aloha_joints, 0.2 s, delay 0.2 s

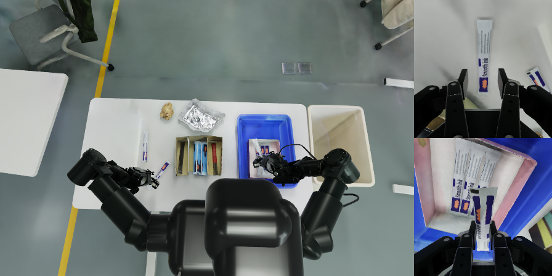R joints 75 -30 -36 99 -60 -5 -35, 330 -196 120, 40 11 -91, -32 95 -2, 20. L joints -72 45 51 -102 80 0 14, 213 326 88, 15 -9 -99, 53 85 0, 42. Camera 34 57 1351, 30 1 -95, 4 -100 0
[-1.256, 0.789, 0.884, -1.774, 1.394, -0.007, 0.245, 0.48, 1.300, -0.516, -0.622, 1.734, -1.042, -0.084, -0.607, 0.23]

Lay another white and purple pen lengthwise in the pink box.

[-1.255, 0.790, 0.886, -1.775, 1.395, -0.006, 0.246, 0.48, 1.231, -0.592, -0.667, 1.715, -0.938, -0.286, -0.590, 0.00]
